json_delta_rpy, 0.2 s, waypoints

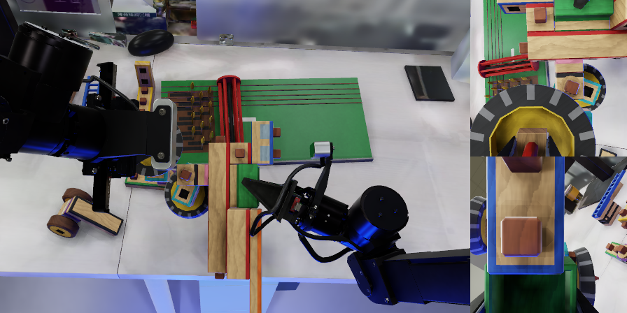R 311 -22 173, 33 94 8, 54 -11 -84, 52. L 304 122 263, 47 -48 -74, -86 -5 -51, 20. Camera -10 8 700, 57 0 -82, 7 -100 5

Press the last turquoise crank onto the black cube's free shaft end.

{"right": {"position": {"x": 5.5, "y": -3.7, "z": 0.6}, "rotation": {"roll": 0.7, "pitch": 0.4, "yaw": -2.6}, "grip": 0.13}, "left": {"position": {"x": 2.9, "y": -2.0, "z": -0.8}, "rotation": {"roll": -0.1, "pitch": -1.6, "yaw": -1.4}, "grip": 0.00}}
